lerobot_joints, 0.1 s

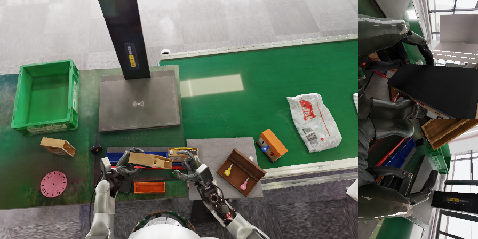R joints -17 -11 43 -95 -17 -18 -14, 369 -32 263, 6 99 16, 97 -9 21, 58, tips 23 105 123, 22 173 124, 2 108 56, -15 114 66, -36 110 60. L joints -17 -6 1 -77 14 -49 -17, 379 124 284, -24 -87 43, -96 16 -22, 52, tips 21 -105 128, 23 -169 128, 2 -109 60, -15 -115 69, -37 -114 64. Camera 73 -34 1300, 43 -1 -90, -3 -100 -1
{"right_j1.pos": -16.9, "right_j2.pos": -10.6, "right_j3.pos": 42.6, "right_j4.pos": -95.1, "right_j5.pos": -17.4, "right_j6.pos": -17.9, "right_j7.pos": -14.1, "right_grip.pos": 64, "right_thumb_x.pos": 22.5, "right_thumb_y.pos": 104.9, "right_thumb_z.pos": 122.8, "right_index_x.pos": 22.4, "right_index_y.pos": 173.3, "right_index_z.pos": 123.7, "right_middle_x.pos": 1.8, "right_middle_y.pos": 107.6, "right_middle_z.pos": 56.2, "right_ring_x.pos": -14.9, "right_ring_y.pos": 114.3, "right_ring_z.pos": 65.7, "right_little_x.pos": -36.0, "right_little_y.pos": 109.9, "right_little_z.pos": 60.4, "left_j1.pos": -16.6, "left_j2.pos": -5.7, "left_j3.pos": 0.5, "left_j4.pos": -77.4, "left_j5.pos": 14.4, "left_j6.pos": -49.1, "left_j7.pos": -16.7, "left_grip.pos": 56, "left_thumb_x.pos": 21.4, "left_thumb_y.pos": -105.3, "left_thumb_z.pos": 127.7, "left_index_x.pos": 22.6, "left_index_y.pos": -168.9, "left_index_z.pos": 127.7, "left_middle_x.pos": 1.7, "left_middle_y.pos": -109.1, "left_middle_z.pos": 60.2, "left_ring_x.pos": -14.8, "left_ring_y.pos": -114.9, "left_ring_z.pos": 68.7, "left_little_x.pos": -36.9, "left_little_y.pos": -114.3, "left_little_z.pos": 64.4}

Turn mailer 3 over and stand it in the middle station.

{"right_j1.pos": -12.6, "right_j2.pos": -4.7, "right_j3.pos": 40.8, "right_j4.pos": -96.4, "right_j5.pos": -17.6, "right_j6.pos": -18.9, "right_j7.pos": -19.0, "right_grip.pos": 68, "right_thumb_x.pos": 22.5, "right_thumb_y.pos": 105.1, "right_thumb_z.pos": 122.7, "right_index_x.pos": 22.4, "right_index_y.pos": 173.2, "right_index_z.pos": 123.7, "right_middle_x.pos": 1.8, "right_middle_y.pos": 107.6, "right_middle_z.pos": 56.2, "right_ring_x.pos": -14.9, "right_ring_y.pos": 114.3, "right_ring_z.pos": 65.6, "right_little_x.pos": -36.0, "right_little_y.pos": 109.9, "right_little_z.pos": 60.4, "left_j1.pos": -16.6, "left_j2.pos": -5.7, "left_j3.pos": 0.5, "left_j4.pos": -77.4, "left_j5.pos": 14.4, "left_j6.pos": -49.1, "left_j7.pos": -16.7, "left_grip.pos": 5, "left_thumb_x.pos": 21.5, "left_thumb_y.pos": -104.8, "left_thumb_z.pos": 128.0, "left_index_x.pos": 22.6, "left_index_y.pos": -168.9, "left_index_z.pos": 127.7, "left_middle_x.pos": 1.7, "left_middle_y.pos": -109.1, "left_middle_z.pos": 60.1, "left_ring_x.pos": -14.8, "left_ring_y.pos": -114.9, "left_ring_z.pos": 68.7, "left_little_x.pos": -36.9, "left_little_y.pos": -114.3, "left_little_z.pos": 64.4}
